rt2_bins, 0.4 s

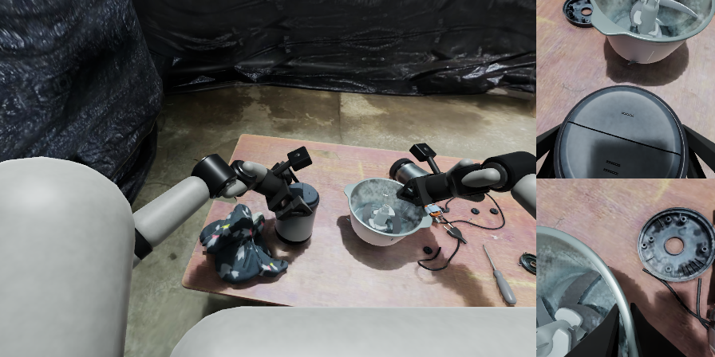R 516 -295 109, 46 37 -81, 38 -90 -20, 9. L 472 -25 145, 11 -77 -63, -98 -18 6, 87. Base. Camera 64 59 636, 70 0 -72, 0 -100 1

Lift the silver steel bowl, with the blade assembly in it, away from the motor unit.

0 129 128 128 128 130 128 255 128 127 129 127 128 128 124 128 128 128
